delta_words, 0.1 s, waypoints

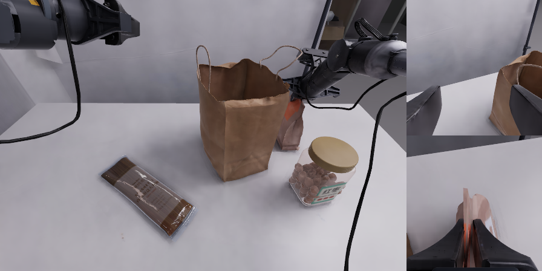R 278 330 530, -4 80 60, 98 15 -13, 6. L -147 85 367, 36 35 87, 92 -1 -38, 61. Camera 479, -1 67 74, 100 2 0

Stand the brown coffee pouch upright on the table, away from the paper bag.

R right 4 up 34 near 6 tipaway 2 cw 1 tipleft 1 close 6 L right 0 tipaway 0 open 1
